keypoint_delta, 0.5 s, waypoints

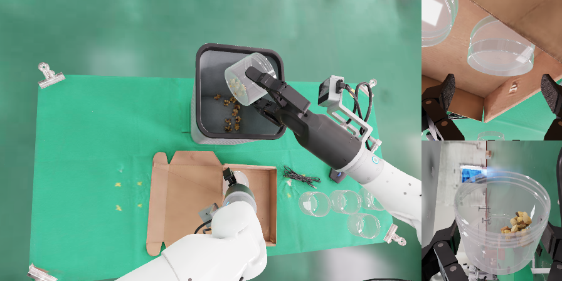R 161 453 202, -80 9 59, 13 99 2, 80. L 259 784 3, 31 93 19, -54 1 84, 92. Camera 850, 21 96 18, 98 -21 0

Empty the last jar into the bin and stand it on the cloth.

R501498501535530542465468456 L469441499505501493486503492
